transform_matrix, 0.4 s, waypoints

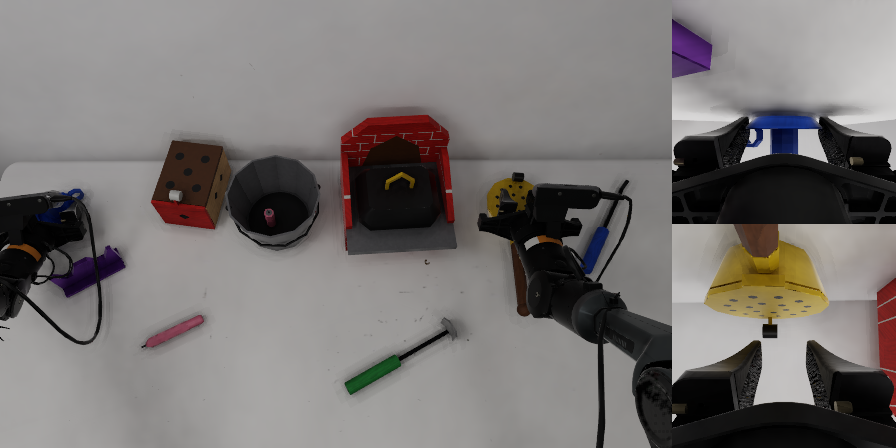R 526 -290 81, 88 -6 -47, 6 100 0, 35. L 540 485 17, 85 10 -51, -13 99 -2, 72. Camera 143 -3 776, 44 0 -90, 0 -100 0
right matrix: -0.469 0.064 0.881 0.526 0.028 0.998 -0.058 -0.290 -0.883 -0.003 -0.470 0.081; gripper: 0.035
left matrix: -0.506 -0.129 0.853 0.540 -0.085 0.991 0.100 0.485 -0.858 -0.022 -0.513 0.017; gripper: 0.072

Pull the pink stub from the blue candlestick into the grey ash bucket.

right matrix: -0.438 0.089 0.894 0.538 0.040 0.996 -0.080 -0.302 -0.898 0.001 -0.440 0.075; gripper: 0.036
left matrix: -0.488 -0.129 0.863 0.542 -0.075 0.992 0.105 0.491 -0.870 -0.013 -0.494 0.013; gripper: 0.031
